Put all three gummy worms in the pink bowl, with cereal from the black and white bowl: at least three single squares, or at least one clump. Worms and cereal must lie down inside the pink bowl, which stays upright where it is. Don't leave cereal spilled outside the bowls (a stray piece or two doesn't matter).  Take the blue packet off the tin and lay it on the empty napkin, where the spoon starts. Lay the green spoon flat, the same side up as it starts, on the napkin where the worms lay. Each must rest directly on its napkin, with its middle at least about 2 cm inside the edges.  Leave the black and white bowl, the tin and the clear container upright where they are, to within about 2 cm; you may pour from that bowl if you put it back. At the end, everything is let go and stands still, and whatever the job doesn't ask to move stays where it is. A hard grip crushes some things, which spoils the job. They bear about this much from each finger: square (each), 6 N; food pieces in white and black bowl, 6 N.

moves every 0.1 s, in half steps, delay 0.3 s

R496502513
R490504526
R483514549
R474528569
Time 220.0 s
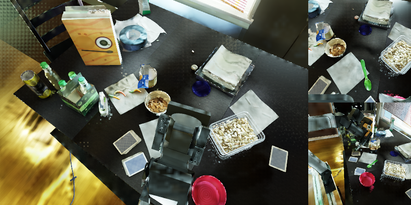C560 R519637298523570568594500467074

R472544581495500503500
R476548583
R478544583498502499500
R478538585501502498500
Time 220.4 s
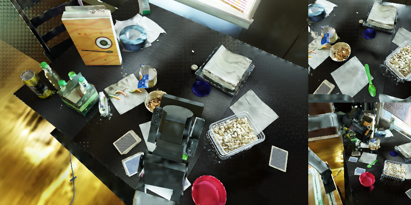C560 R515637305521568570595501470074

R475540586503500499500
R477542587501498498500
R477546587501498498500
R475548586501496498500
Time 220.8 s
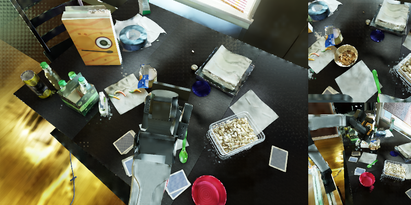C560 R510642318519569570596501473074

R474548584501496498495
R472550583498496499495
R472550583498496499500
R472554583499494497500
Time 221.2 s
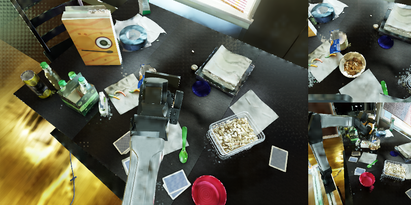C560 R506647331516568572597501477073

R470560581499494497500
R471562579497494497500
R471564579497494497500
R471564579495494496500
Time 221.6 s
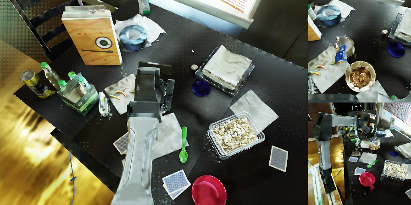C560 R501651344513566574598501482069

R472566577495494496500
R470570575495494496500
R473576567493494496500
R475576559490496497500
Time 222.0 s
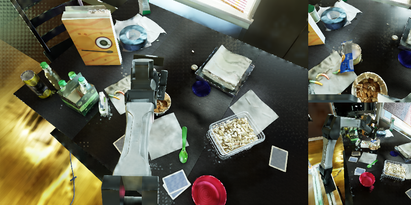C560 R496657358510565576599501486069

R480570544490496497500
R484568531489498496500
R488570519487500496500
R488572517485500495500
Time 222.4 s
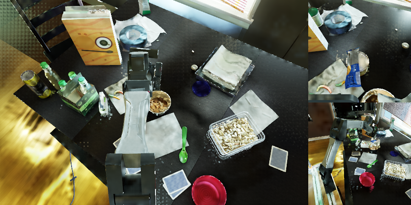C560 R492661370508562578599501488069

R489576507482500497500
R490578499480500496500
R494576492480500496500
R494576492480502496500
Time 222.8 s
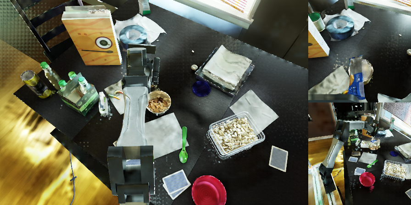C560 R491662377508560580599501489069

R495576494480502496500
R495578496480502496500
R494580492480500498500
R494578486480500498500
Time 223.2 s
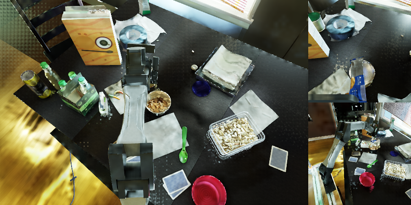C560 R490664379508560580599501489069

R495574482480500498500
R495570482480500496500
R495568482480500496500
R495568482480500498500
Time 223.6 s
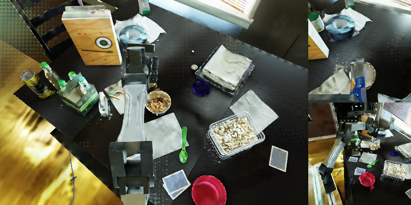C560 R490665381508560580599501489069

R495568482480500498500
R497562482482500497500
R498544485486502498500
R500518492494502498500
hold
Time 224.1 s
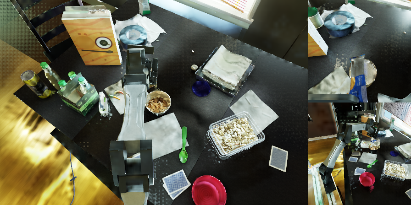C560 R489670380508563577599500490069

R503494503
R501494503
R501494503
R501494503
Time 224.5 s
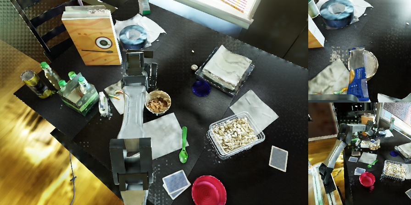C560 R489674378509567573599499489069

R501494503
R501494503
R501494503
R501494503
R501494503
R499494502
R499494502
R500494500
R500500508500498500500
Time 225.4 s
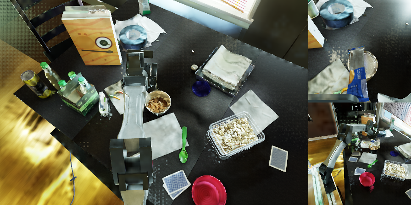C560 R489674378509567574599499489069

R499504516
R498512527502494501500
R499524531500492500500
R497540518494492500500
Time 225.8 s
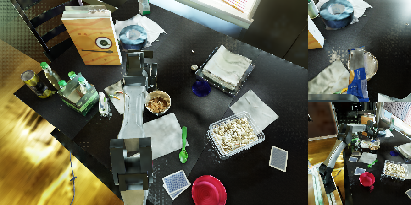C560 R489674379509567574599499489069

R495552509492492500500
R493554502489492501500
R493548502491492501500
R492546504491492501500
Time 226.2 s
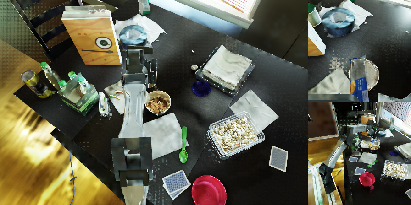C560 R489673384509563577599499489069

R493544502493492502500
R492538504494492500500
R493536502496492501500
R493540502496492501500
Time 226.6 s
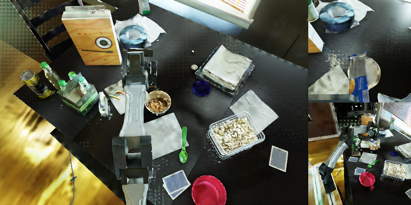C560 R489677384509565576599498490069

R493538502496492501500
R494540500493492502500
R492542498493492502500
R493542496493494502500
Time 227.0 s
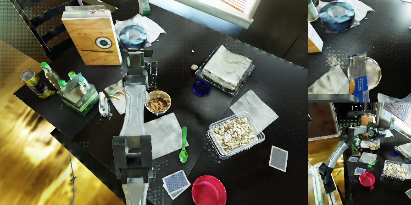C560 R489678385509564576599498490069

R493542496493494502500
R493542496493494502500
R494536498493494502500
R497528497494496500500
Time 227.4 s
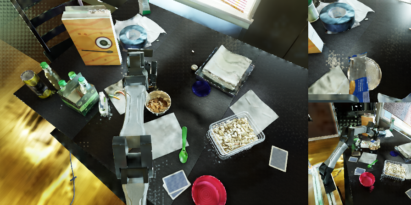C560 R489678385509564576600498490069

R499514497
R500494500
R501482503
R501482503
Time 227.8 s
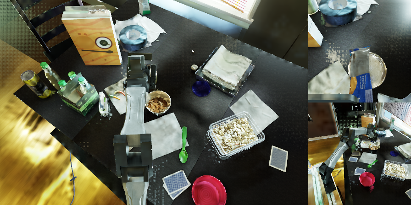C560 R488684384506567574600499493069

R501482503
R501484503
R502490501
R501494498
R501498496
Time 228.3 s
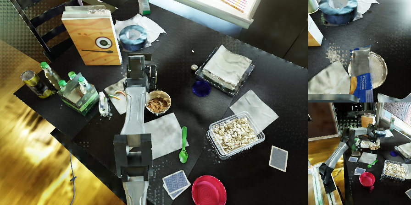C560 R488684384506566574600498493069

hold
R503496499
R503496499
hold
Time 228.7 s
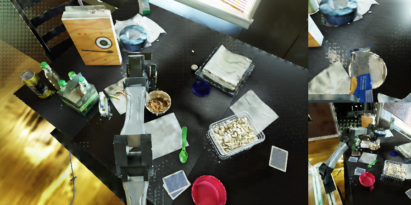C560 R488684384506567574600498493069

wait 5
R500496500500500500495
R500498500500500500495
R500498500500500500490
R500498500500500500490
R500498500500500500490
R500498500500500500490
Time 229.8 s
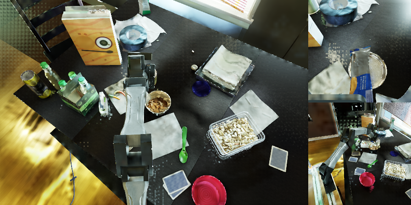C560 R488684384506567574600498493061

R500498500500500500490
R500498500502500501490
R500498500502500501490
R500498500502500501495
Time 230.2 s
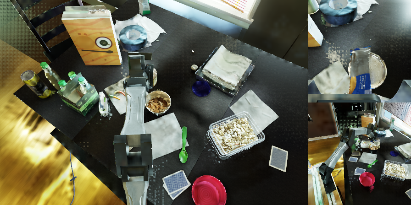C560 R488684384506567574600498493047

R500496500502500501495
R500496500500500500495
R500496500500500500505
hold
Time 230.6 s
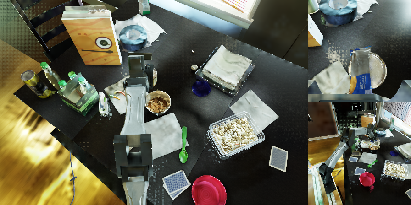C560 R488684384506567574600498493045

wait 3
R499486502502500501500
R501474503504500501500
R501462504506500500500
R500448506510500501500
R500434508512500502500
R497424510515500500500
R499420502512500502500
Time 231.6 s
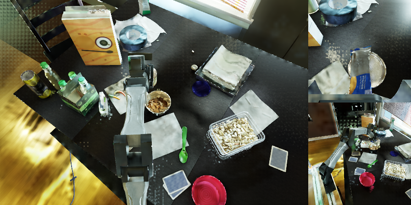C560 R488683384506567574600498493045

R500420494510500501500
R505422472506500500500
R509428452504502501500
R512440437502506501500
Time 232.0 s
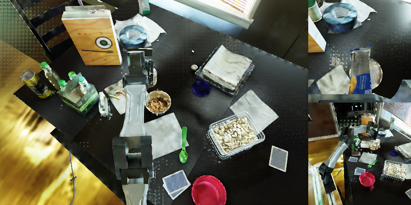C560 R489675384506564577600499493045

R514446435504508501500
R515456438508512500500
R517460440510514501500
R520464441512520502500
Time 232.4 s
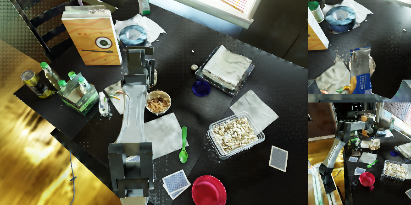C560 R490666374507566575600499492045

R524466445514522502500
R526468445515524500500
R528472444515526500500
R528478444513526500500
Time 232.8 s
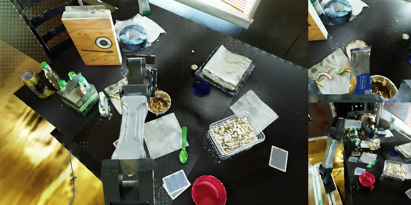C560 R492663360509568573599498489045

R527484441512526502500
R527492441512528502500
R527498441510528501500
R527506441510528501500
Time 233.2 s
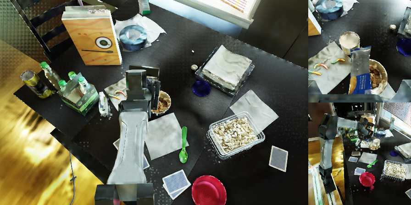C560 R495661346516568571598498480045

R526510443511526499500
R527518446511526499500
R527522448511526499500
R525530453513524500500
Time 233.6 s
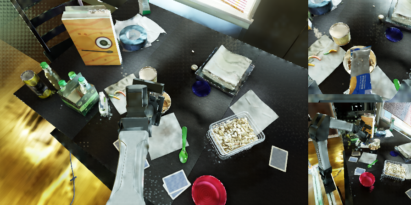C560 R497663332523569568596498471045

R524538457513522500500
R521546467513520500500
R520552477513520500500
R516556490515516500500
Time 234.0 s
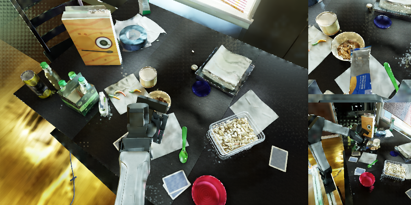C560 R500669319529570565593497463045

R515558500517514499500
R512534514517510499500
R509532526517510499500
R507538530515508498500
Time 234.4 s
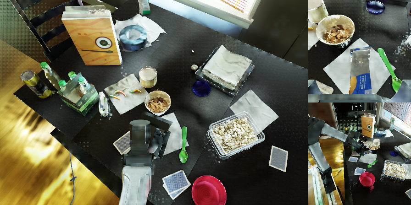C560 R502680311532571562591496458045

R508540521509508499500
R507548513504508499500
R507542513506508500500
R506534514506506500500
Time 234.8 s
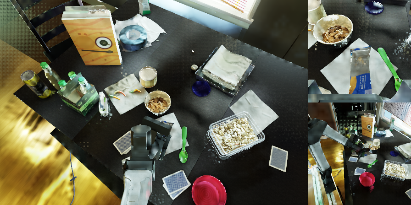C560 R503685311533568565590498456045

R505536510504506499500
R505532510504506499500
R505532510504506499500
R506534508504506499500
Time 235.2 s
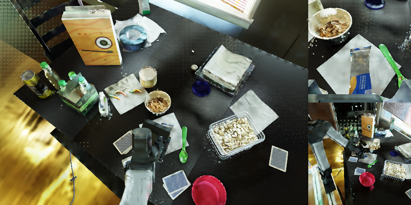C560 R503689312533568565590498456045

R506534508503506499500
R505530506503506499500
R505528506503506499500
R505528506503506499500
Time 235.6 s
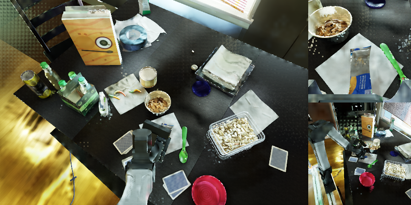C560 R503692312533567566590499456045

R505526506503506499500
R505524504503506499500
R506520502503506499500
R506520502502506501500
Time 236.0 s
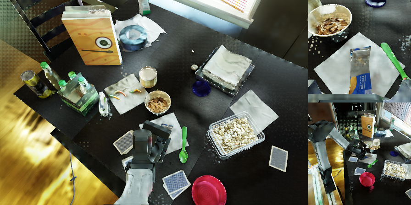C560 R503693313533567566590499456045

R506520502500506500500
R506520502500506500500
R504516501
R504508501
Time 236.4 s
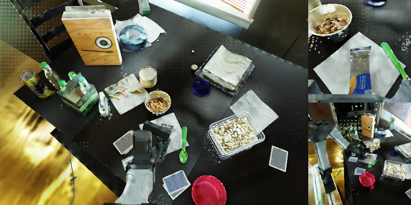C560 R503694313533567567590499456045

R501500503503504499519
R501500503503502499519
R500502500500500500512
R497506497
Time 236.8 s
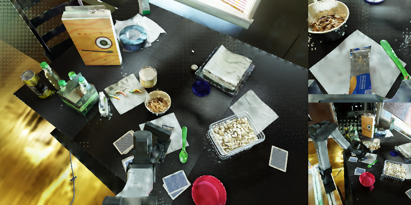C560 R504696313535567566589499454048

R495506494
R497506495
R497504495
R497504495
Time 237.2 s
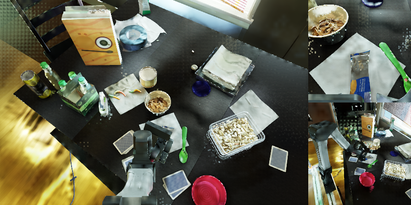C560 R504695314536566567588500453064

R497504495
R497504495
R497504495
R497504495
R497504495
R499502497
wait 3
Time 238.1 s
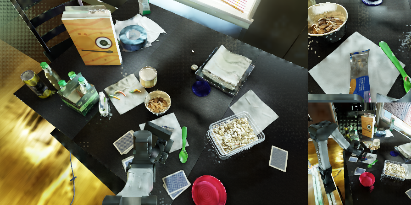C560 R504696313536566566588499453064

hold
R498488506504500499500
R500476508508500500500
R500464513513500500500
R501450517516500501500
R500436521521500500500
R499426525523500501500
R497426524519500500500
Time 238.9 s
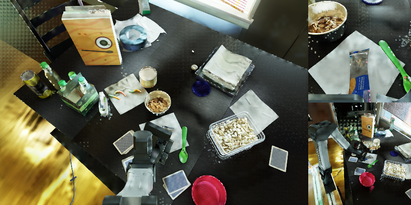C560 R504696313536566566588499453064

R495430522516500501500
R484430537513496500500
R474424557513492500500
R458422579513478500500
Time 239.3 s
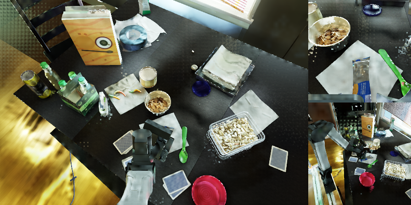C560 R504689315536562570588502453064

R452428588513466500500
R451450583509454499500
R449470576504446495500
R447482569502442494495
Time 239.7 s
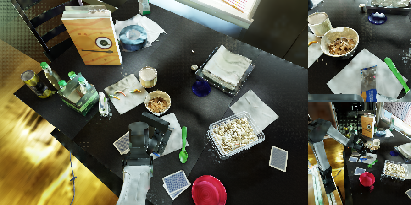C560 R501681322532559574590504457064

R449478570504440495495
R451474570506440494492
R453472571508438494500
R458476568508440494489
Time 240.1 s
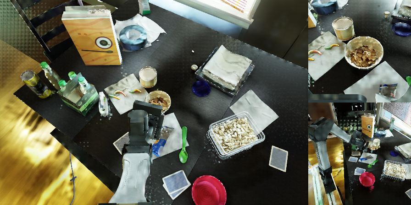C560 R494679332514559580598504479059

R461480565508440494500
R460484561506440494489
R458484560506438494500
R458486560508438494490
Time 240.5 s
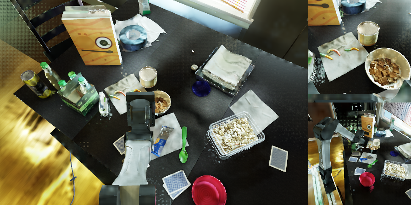C560 R487678342492558581600504507046

R459488558508438496500
R459494556506440495492
R459498556506440495500
R457502556506440495500
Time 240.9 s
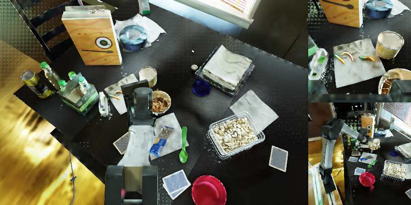C560 R481678351470557577594502534033

R455508555506440495500
R458514554504444495500
R460518546504450495500
R465518531501460496500
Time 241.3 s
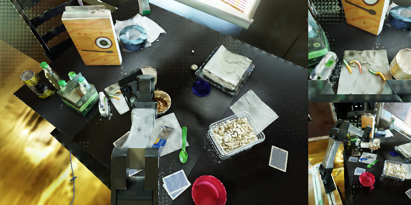C560 R475679362451556567581501559027

R473520521501472498500
R478518516501482498500
R479516519503488499500
R479512521503490499500
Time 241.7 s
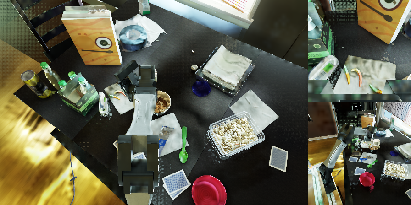C560 R471682371439556556567499574027

R479506521504492499500
R482498517506492500500
R485500514506494500500
R488502517506494500500
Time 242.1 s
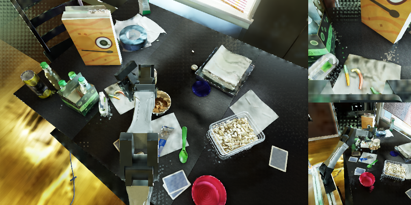C560 R470686373437557552564500577027

R488506519507494498500
R488504519507494498500
R488500513507494498500
R488494511507496498500
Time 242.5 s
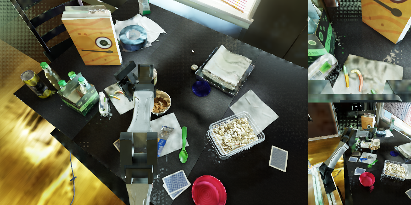C560 R469688374436557552563501578027

R490490512507496498500
R490490512509496499500
R492490512509496499500
R492490512506496500500
